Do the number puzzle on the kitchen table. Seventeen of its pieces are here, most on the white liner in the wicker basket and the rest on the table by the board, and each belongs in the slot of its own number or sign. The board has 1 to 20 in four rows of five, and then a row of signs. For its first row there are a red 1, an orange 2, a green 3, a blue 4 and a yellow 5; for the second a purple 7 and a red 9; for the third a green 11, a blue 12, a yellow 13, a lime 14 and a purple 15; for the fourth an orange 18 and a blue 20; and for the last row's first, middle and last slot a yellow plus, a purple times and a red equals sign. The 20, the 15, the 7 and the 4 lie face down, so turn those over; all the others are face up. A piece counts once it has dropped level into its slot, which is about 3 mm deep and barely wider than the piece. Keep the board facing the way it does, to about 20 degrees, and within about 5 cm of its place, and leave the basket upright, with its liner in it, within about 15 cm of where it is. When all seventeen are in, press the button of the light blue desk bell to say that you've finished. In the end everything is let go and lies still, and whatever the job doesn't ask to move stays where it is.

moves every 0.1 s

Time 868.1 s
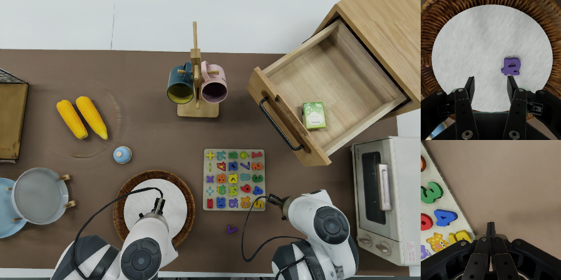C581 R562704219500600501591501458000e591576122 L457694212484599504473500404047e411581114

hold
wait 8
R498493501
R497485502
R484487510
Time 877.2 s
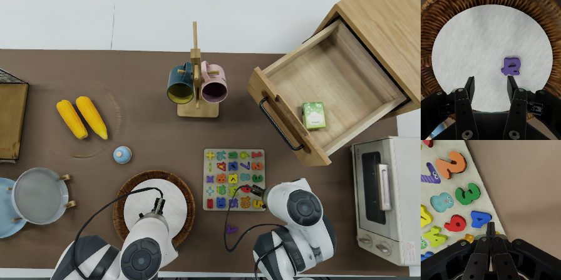C581 R548705227499600499591500458000e587577134 L457694212484599504473500404047e411581114

R485513514
R489510512
R491508509
R493507508503501499500
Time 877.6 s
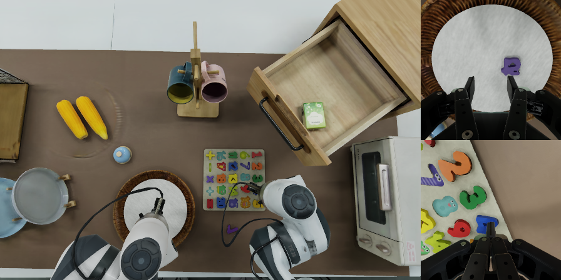C581 R546708228499600498591500458000e586578137 L457694212484599504473500404047e411581114

R493505508503500499500
R493503507503500499500
R494503507503500499500
R494502507503500499500
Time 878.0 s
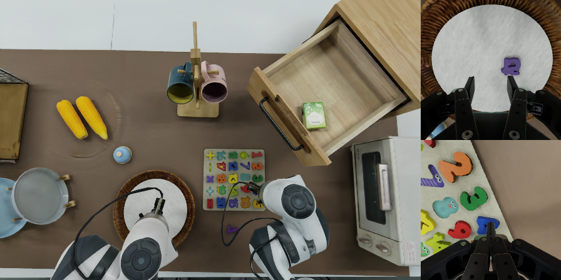C581 R546708228498600498591501458000e586578138 L457694212484599504473500404047e411581114

R494503506
R495504503
R496504501
R498503500
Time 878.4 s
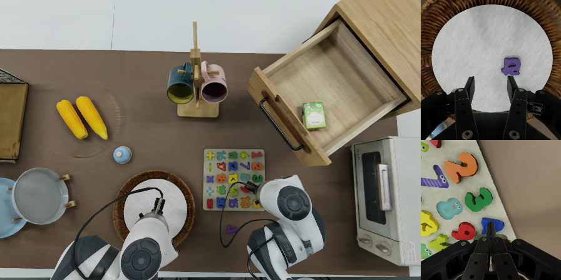C581 R544709229499600500591501458000e585578139 L457694212484599504473500404047e411581114

R500502499
R501502499
R501502498
R501502497
R501503497
R502503496
R502504496
R502504495
R502504495
R502504495
R502504495
R502504495
R502504495
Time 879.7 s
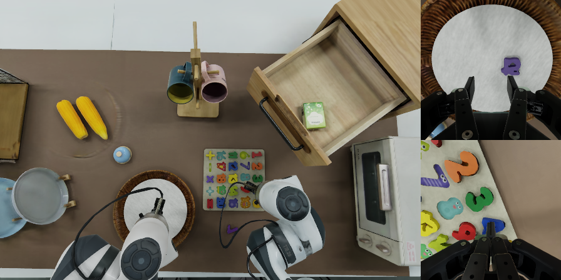C581 R544709229499600501591501458000e585578139 L457694212484599504473500404047e411581114

R502504495
R502504495
R502504495
R502504495
R502504495
R502504495
R502504495
R502504495
R502504495
R502504495
R503496495
R504487494
R517483488
R530478482
R540480477
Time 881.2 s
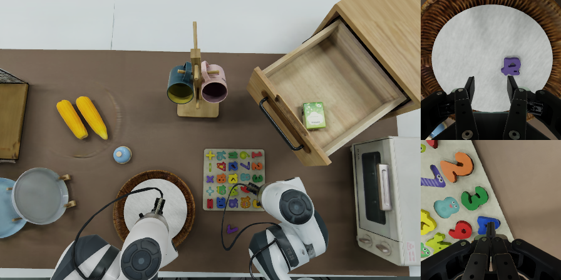C581 R547708228500600501590501457000e586577136 L457694212484599504473500404047e411581114

R545483474
R541487475
R535490476
R525491481
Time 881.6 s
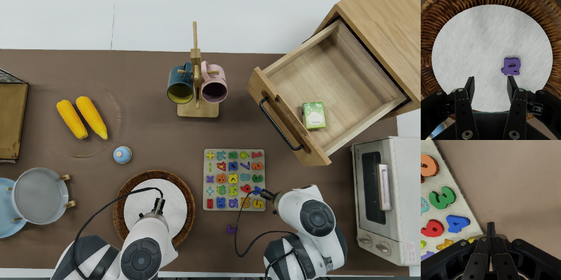C581 R557707223501600502590500457000e589576128 L457694212484599504473500404047e411581114

R519491485
R512491489
R508492492
R506492493
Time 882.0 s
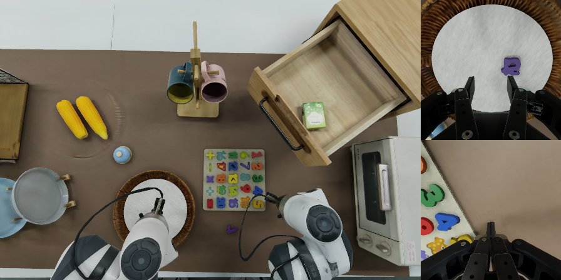C581 R560706221501600502590499457000e590576125 L457694212484599504473500404047e411581114

R505492494
R504492495
R504492495
R504492495
